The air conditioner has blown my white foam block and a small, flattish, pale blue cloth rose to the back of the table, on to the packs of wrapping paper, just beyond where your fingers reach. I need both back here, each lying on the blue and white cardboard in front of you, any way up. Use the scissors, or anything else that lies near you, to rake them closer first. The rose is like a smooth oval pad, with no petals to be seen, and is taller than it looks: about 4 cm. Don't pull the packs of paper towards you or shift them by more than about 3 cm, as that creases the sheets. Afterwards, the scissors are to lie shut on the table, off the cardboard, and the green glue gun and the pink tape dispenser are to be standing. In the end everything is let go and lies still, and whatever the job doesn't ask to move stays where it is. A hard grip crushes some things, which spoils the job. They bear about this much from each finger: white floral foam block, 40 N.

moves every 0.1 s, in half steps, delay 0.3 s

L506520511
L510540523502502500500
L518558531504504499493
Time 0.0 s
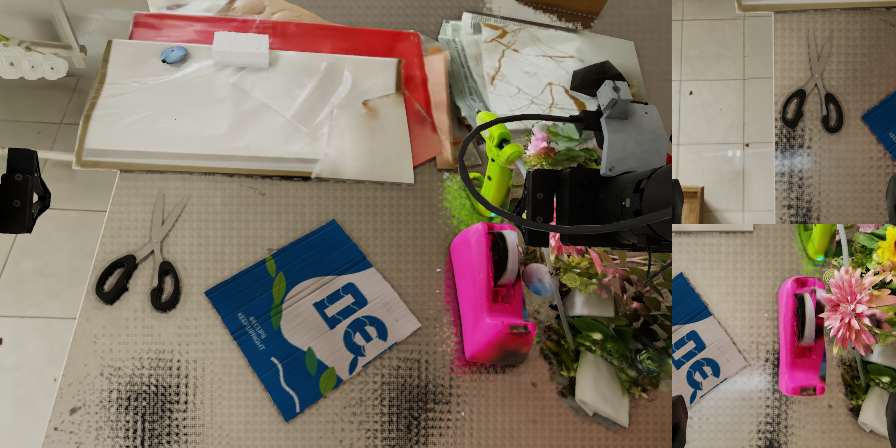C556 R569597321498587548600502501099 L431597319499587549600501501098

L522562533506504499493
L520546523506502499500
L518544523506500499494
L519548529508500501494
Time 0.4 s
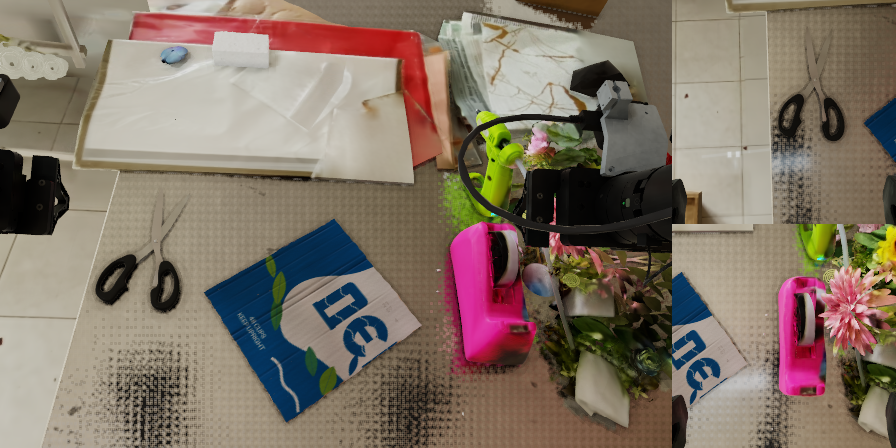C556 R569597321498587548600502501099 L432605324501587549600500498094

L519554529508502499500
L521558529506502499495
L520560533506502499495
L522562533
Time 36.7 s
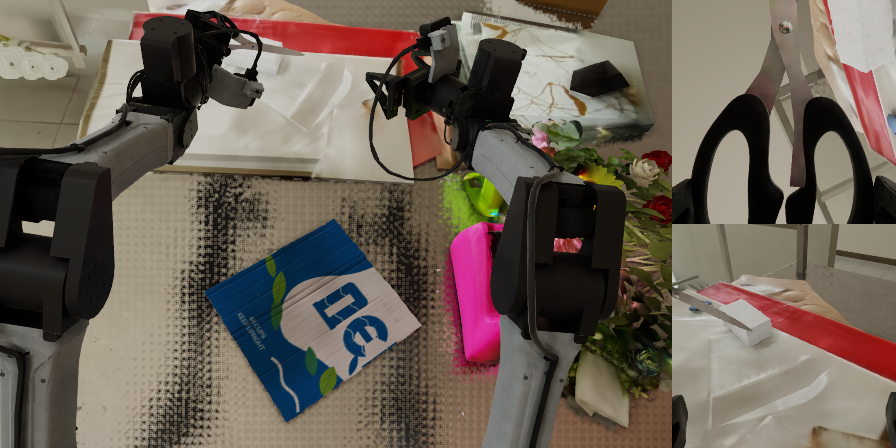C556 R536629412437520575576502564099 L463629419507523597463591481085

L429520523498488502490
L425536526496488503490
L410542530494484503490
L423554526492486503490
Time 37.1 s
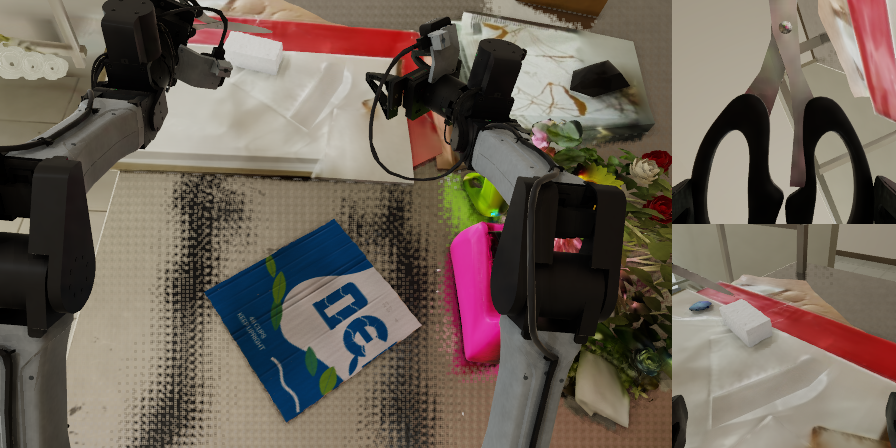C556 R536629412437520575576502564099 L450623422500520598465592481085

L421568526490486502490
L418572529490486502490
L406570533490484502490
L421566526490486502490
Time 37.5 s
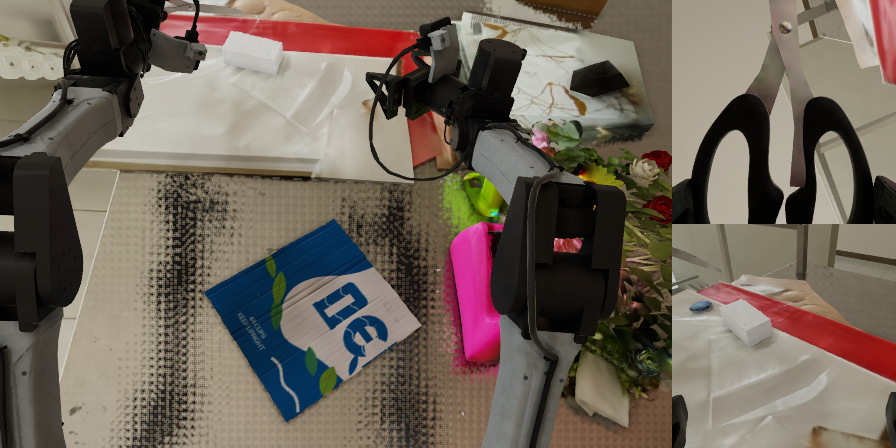C556 R536629412437520575576502564099 L439619424494518598466592481085

L419564525492484501490
L421562526492484501490
L419564527492484501490
L429568521490486502490
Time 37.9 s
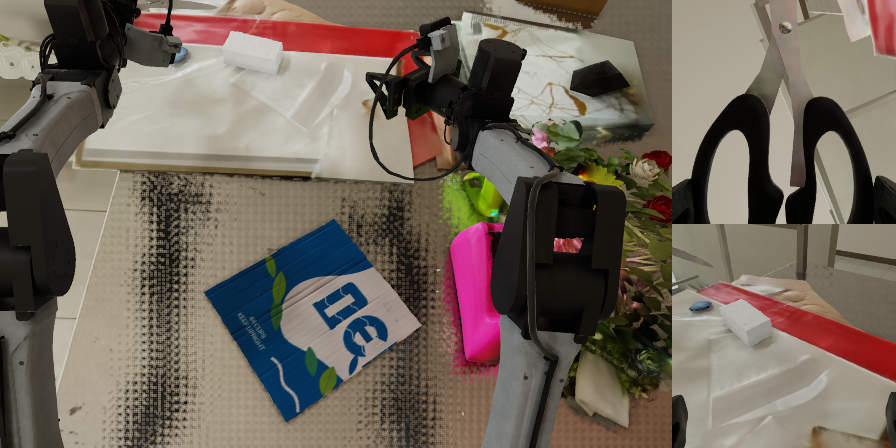C556 R536629412437520575576502564099 L428621427488519598468592478085

L432568518490486500490
L440566517492488499490
L446564518492488501490
L450566515492488499490
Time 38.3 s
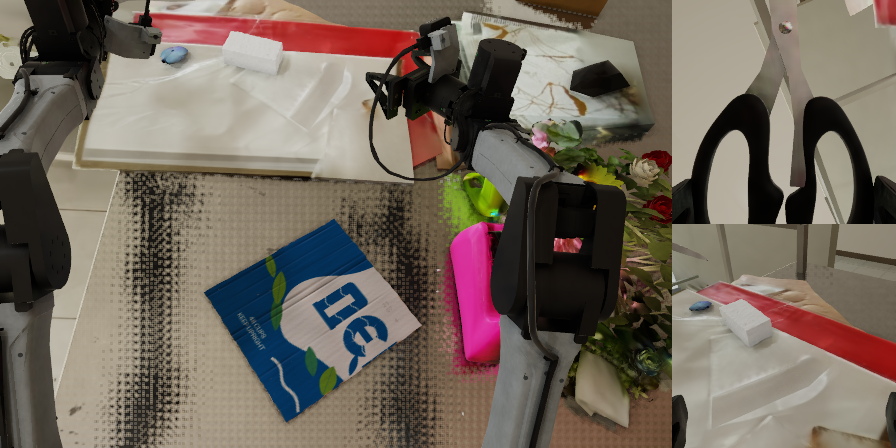C556 R536629412437520575576502564099 L419621430483519597469592477085

L454568514492490499490
L459568511492490499490
L461570511490492500490
L461570511490490500490
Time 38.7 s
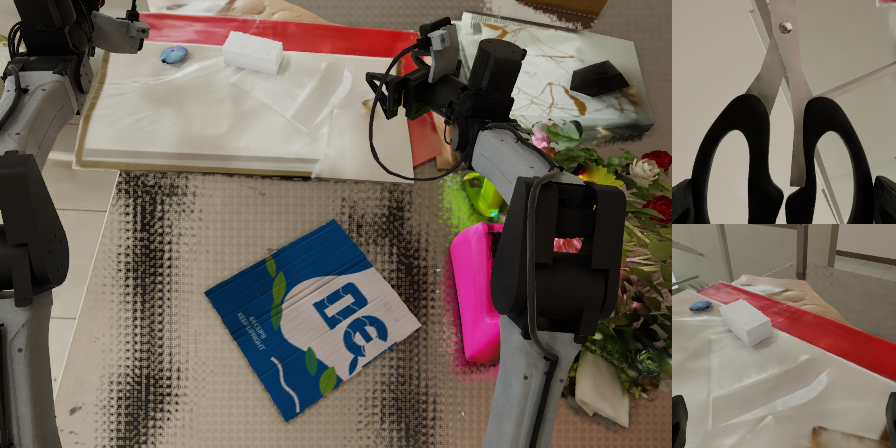C556 R536629412437520575576502564099 L414621431480518596469592476085

L459568511492490499490
L457568512492490499490
L463570511490492500490
L467570510490492500490
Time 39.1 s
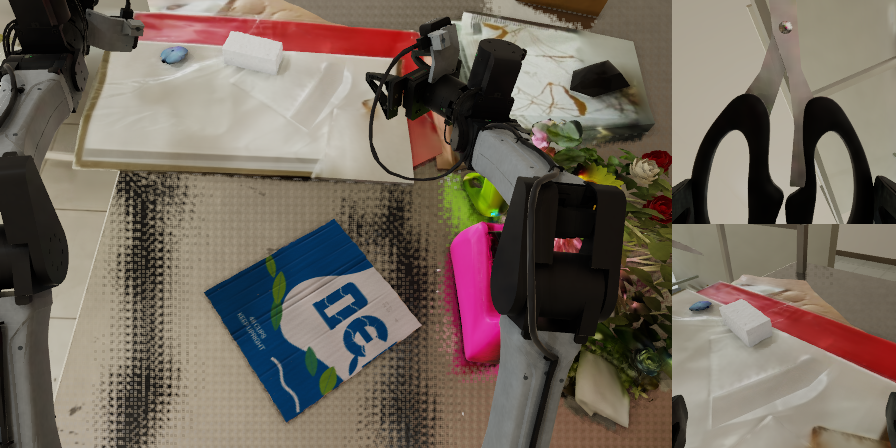C556 R536629412437520575576502564099 L411621432478518596469592476085

L473570509492494499490
L475568509492494499490
L477570508492494499490
L477570508492494499490
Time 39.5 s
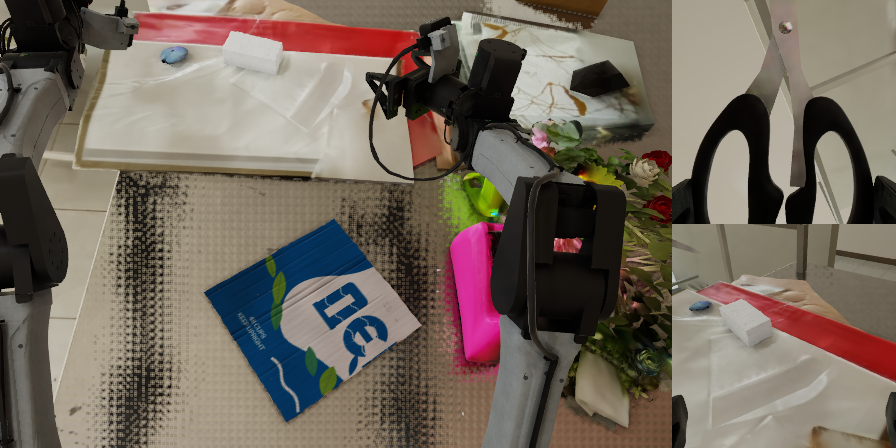C556 R536629412437520575576502564099 L409621432477518596470592475085

L479564506492494499490
L484544503494496499490
L492514501
L500492500
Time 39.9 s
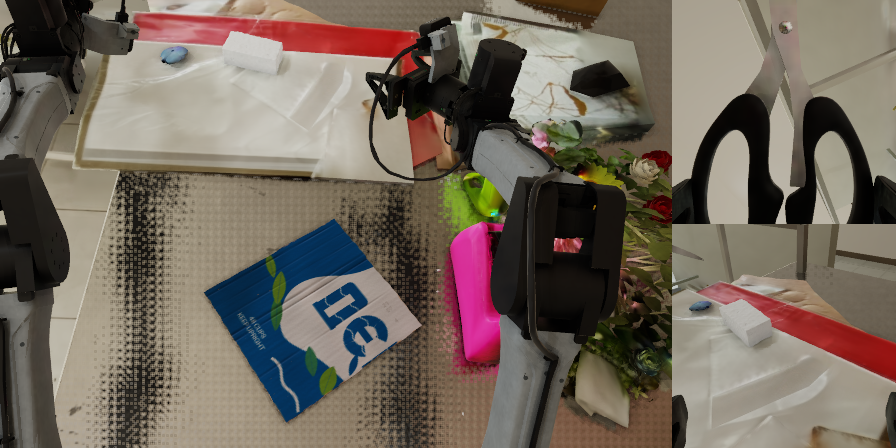C556 R536629412437520575576502564099 L408626433476521595470591473085

L504486501
L504492501
L504492501
L504494499
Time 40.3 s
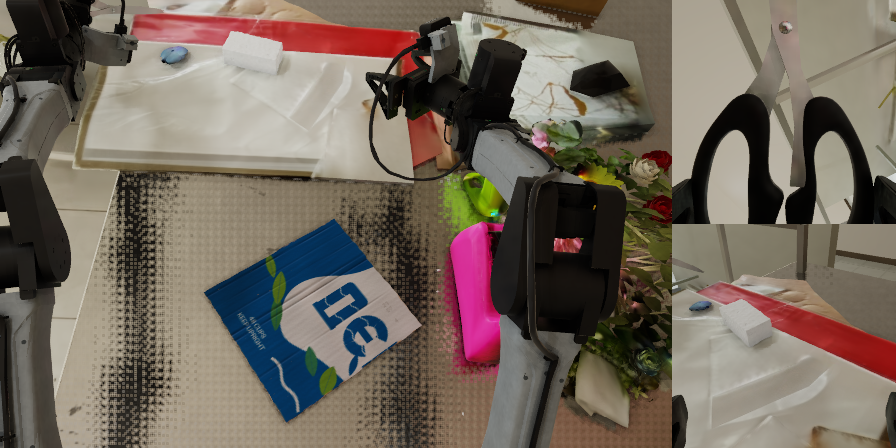C556 R536629412437520575576502564099 L406631433474523594471591470085

L504498499
hold
hold
hold
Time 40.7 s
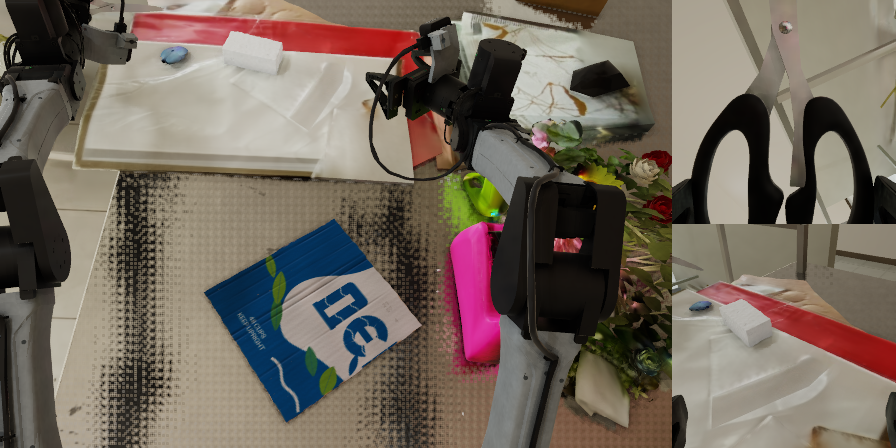C556 R536629412437520575576502564099 L406630433474522594471591470085

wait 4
L516500497500496500490
L530500495500492500490
L543506488500486500490
L565502486502484498490
L584482483506480497490
L590462480510474498490
L558450481510478498490
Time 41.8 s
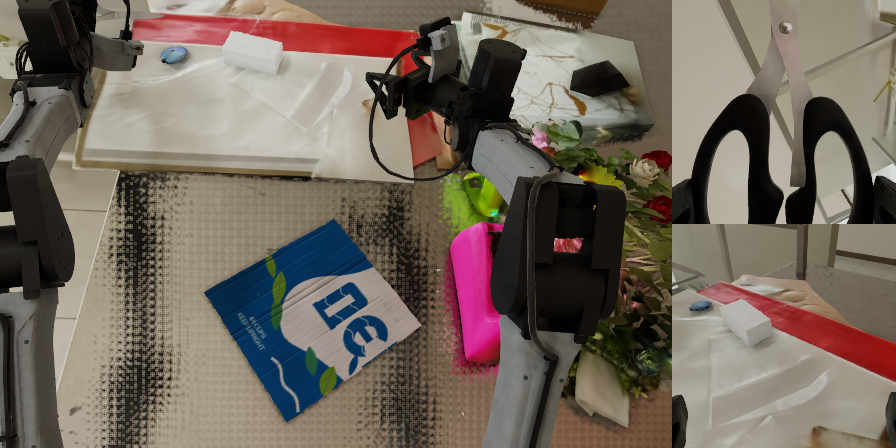C556 R536629412437520575576502564099 L408635432470523592472590468085

L551454477510474498490
L554462474509472496490
L534468476508474497490
L548472475508472497490
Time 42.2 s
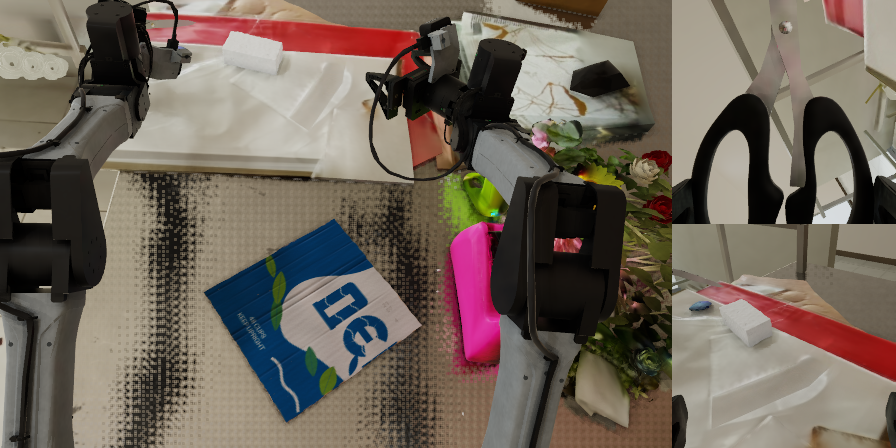C556 R536629412437520575576502564099 L424636432464522591473591467085

L564474474508472499490
L551474479508476499490
L557480480508476497490
L560488481508472497490
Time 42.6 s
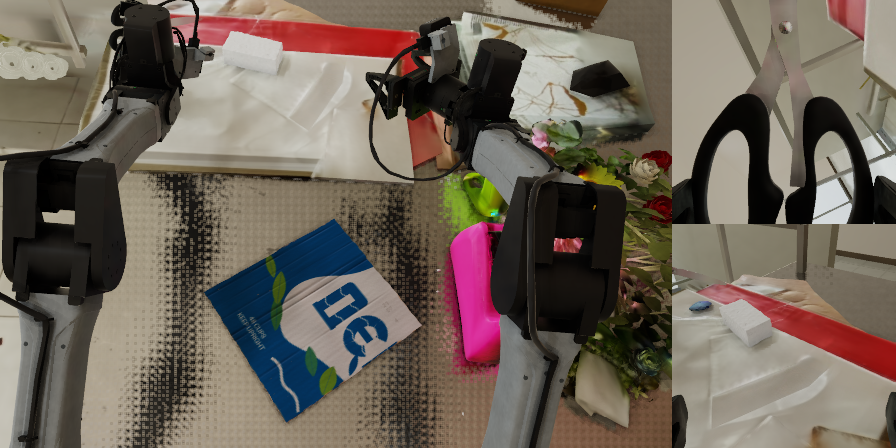C556 R536629412437520575576502564099 L431635429453520586477591466085

L536492487508476497490
L533526492504478497490
L530564495498482498490
L518584497496484499490
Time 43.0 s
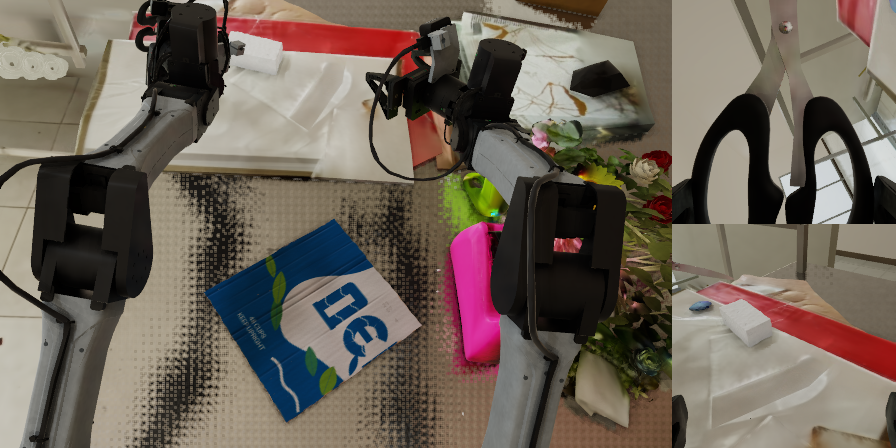C556 R536629412437520575576502564099 L442630427445517582480593468085

L514586499494488501490
L511574502498492500490
L507554503
L507538503
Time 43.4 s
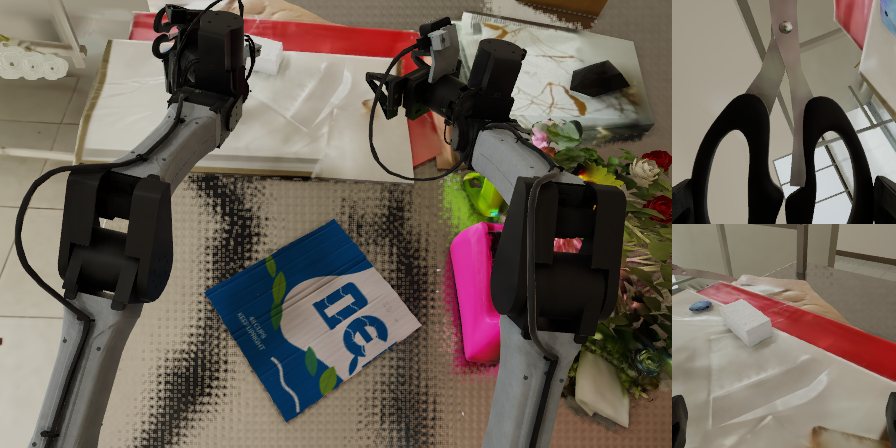C556 R536629412437520575576502564099 L447636426440516578483593468085

L507534503
L509536503
L509538503
L509542503
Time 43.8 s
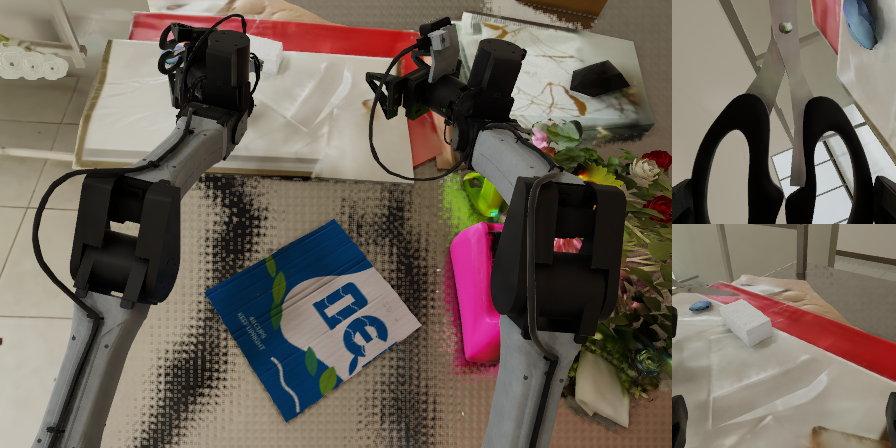C556 R536629412437520575576502564099 L447642427438516577483593467085

L509542503
L509540503
L509536503
L508528501
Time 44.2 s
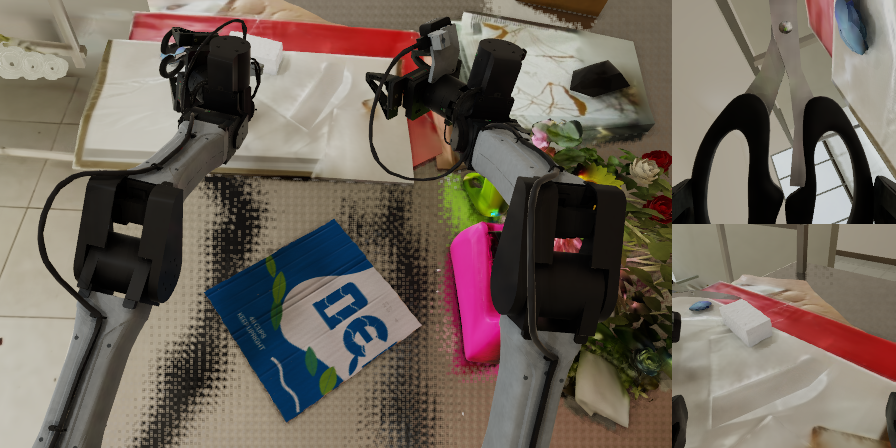C556 R536629412437520575576502564099 L447645427438516577483593467085

L508522501
L508520501
L510520500
L508520501
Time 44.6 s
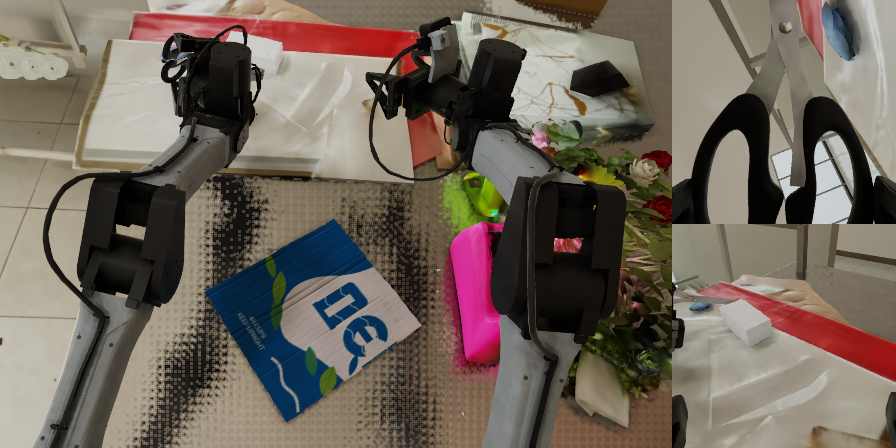C556 R536629412437520575576502564099 L447648427438516577483593467085

L508520499
L506514499
L502506500
hold
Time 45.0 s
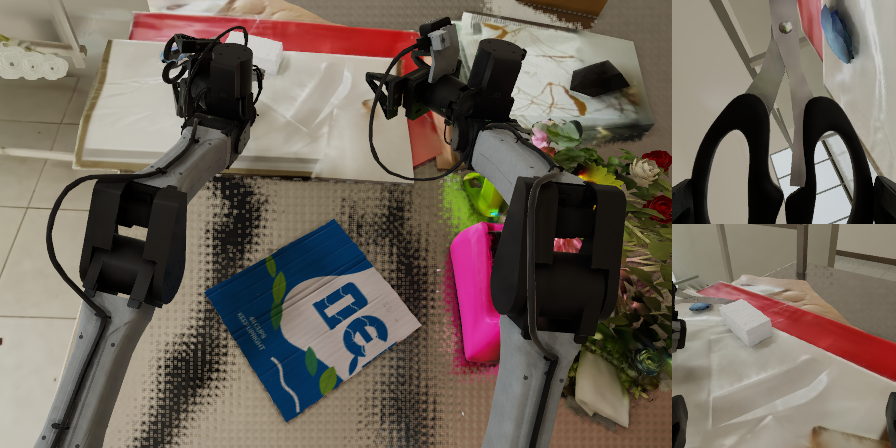C556 R536629412437520575576502564099 L447649427438516577484593467085

hold
hold
hold
hold
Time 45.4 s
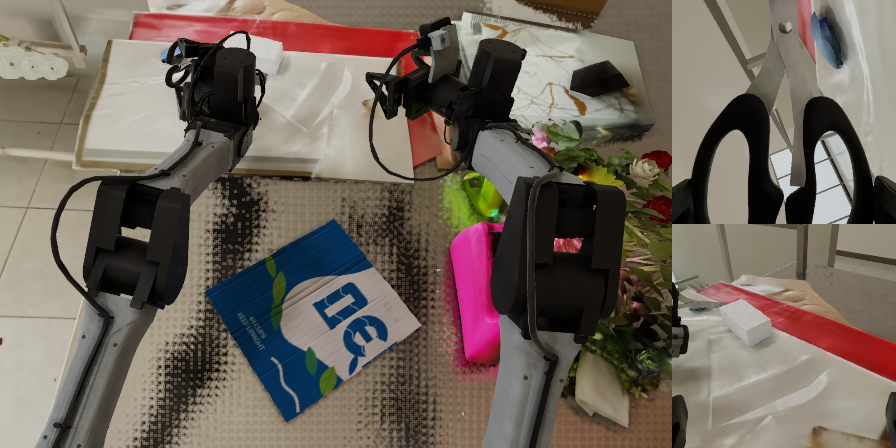C556 R536629412437520575576502564099 L448650427437516576484593467085

L508500497
L515500495
L527500491
L534502488
L542504484
L544506482
L536508485496504501490
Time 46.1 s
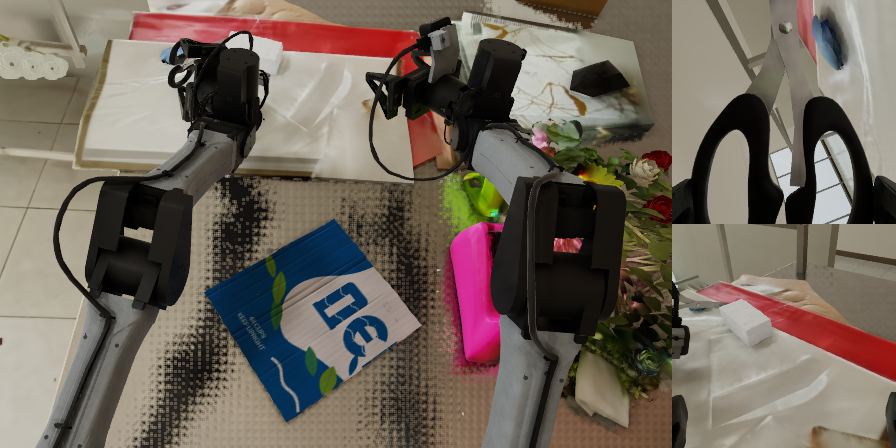C556 R536629412437520575576502564099 L450650427437516576484593468085

L526510487496506501490
L513508492496510501490
L506498497496514501490
L508492501494522501490
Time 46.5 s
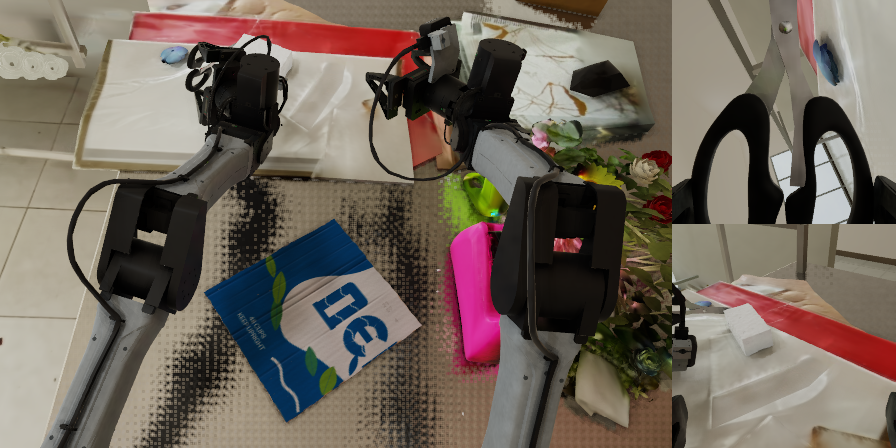C556 R536629412437520575576502564099 L457651425439516577483593468085

L511486504492528503490
L516486507492532503490
L516484507491536506490
L514484508491536508490
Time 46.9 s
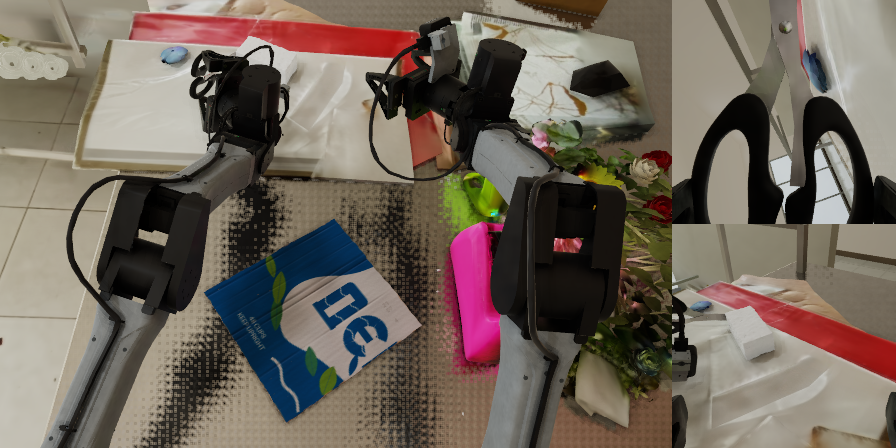C556 R536629412437520575576502564099 L459653424441515580485594471085

L510482508489536508490
L510484508489536508490
L513484506491538508490
L517486503492538510490
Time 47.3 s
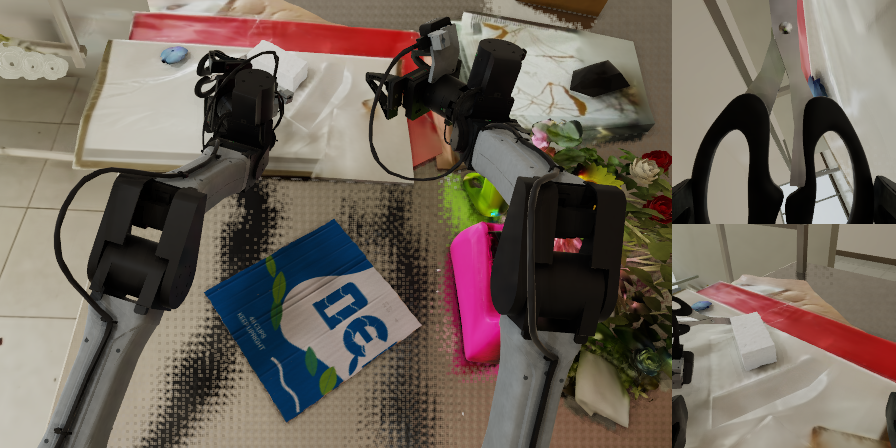C556 R536629412437520575576502564099 L461653425452515586482595473085

L519488503492538510490
L519488503492540510490
L520490500492540510490
L518490499492538510490
